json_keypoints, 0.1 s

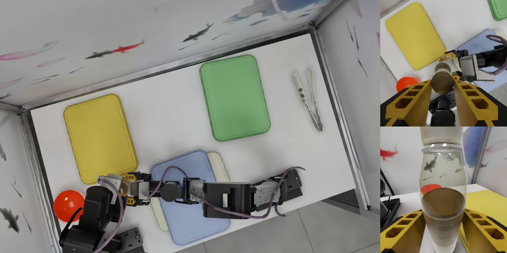R 184 191 107, 34 94 -5, 94 -34 0, 56. L 181 197 230, 29 -18 -94, -53 -85 1, 35. Camera 230 -65 1212, 7 -3 -100, -34 -94 0
{"right": {"points": [142.5, 78.4, 112.9, 148.1, 204.0, 107.1, 219.3, 177.9, 107.1]}, "left": {"points": [146.3, 219.5, 342.5, 166.0, 173.9, 229.8, 195.3, 220.9, 229.5]}}

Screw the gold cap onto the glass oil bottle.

{"right": {"points": [139.1, 72.5, 93.1, 163.2, 190.4, 78.1, 195.7, 178.7, 78.3]}, "left": {"points": [146.3, 219.5, 342.5, 166.3, 174.4, 229.8, 195.0, 220.4, 229.5]}}
